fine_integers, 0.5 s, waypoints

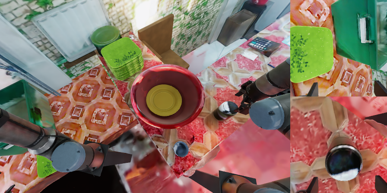R 390 -334 372, 1 9 -100, -99 17 0, 87. L -167 708 333, 56 43 -71, 56 44 71, 87. Camera 72 3 962, 43 18 -88, 20 -97 -10
39016,-33364,37214,-19767,23530,881,8727,-16660,70765,33271,11520,23652,9762,8709

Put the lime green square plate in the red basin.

39013,-33353,37215,-19768,23526,882,8737,-19358,71272,15707,11415,23657,9762,8712
